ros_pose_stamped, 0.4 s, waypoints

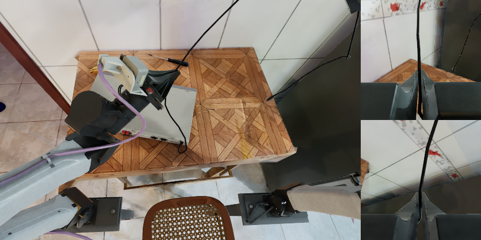R 384 -292 522, 99 -10 -12, 4 -57 82, 3. L 285 44 339, 60 -72 34, -77 -64 0, 3. Camera -16 70 681, 45 -9 -89, -3 -100 9
right_pose: {position: {x: 0.3835, y: -0.2920, z: 0.5216}, orientation: {x: 0.679, y: 0.316, z: 0.570, w: 0.339}}
right_gripper: {position: 0.0034}
left_pose: {position: {x: 0.2849, y: 0.0441, z: 0.3393}, orientation: {x: 0.521, y: -0.243, z: 0.742, w: 0.345}}
left_gripper: {position: 0.0032}

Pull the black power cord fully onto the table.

right_pose: {position: {x: 0.3835, y: -0.2920, z: 0.5213}, orientation: {x: 0.679, y: 0.316, z: 0.570, w: 0.339}}
right_gripper: {position: 0.0000}
left_pose: {position: {x: 0.2849, y: 0.0443, z: 0.3394}, orientation: {x: 0.521, y: -0.243, z: 0.742, w: 0.344}}
left_gripper: {position: 0.0361}
